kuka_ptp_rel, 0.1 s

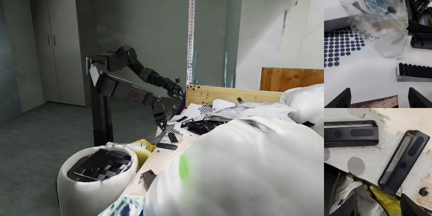R joints -86 52 111 -98 -92 -18 52, 461 -270 107, 20 10 -97, 47 -88 0, 45. L joints 9 -54 -31 120 48 22 -33, 416 248 134, 81 -30 -50, -34 -94 0, 59. Camera 984 -1733 795, -32 88 -34, 94 34 0

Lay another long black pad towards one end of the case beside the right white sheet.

R: PTP_REL {A1 0.21, A2 0.12, A3 -0.31, A4 0.07, A5 0.14, A6 0.31, A7 0.05}
R: GRIP(44.5)
L: GRIP(60.0)
